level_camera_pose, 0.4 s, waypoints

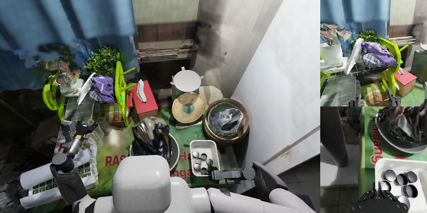R 237 1146 287, -71 69 14, -1 -21 98, 3. L -405 913 519, 17 25 95, 98 1 -18, 70. Camera 1239, -2 83 55, 100 2 0
R559786322429569514499479598003 L399728380517525595598501482070

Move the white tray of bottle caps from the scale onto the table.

R563789321431570518504479598000
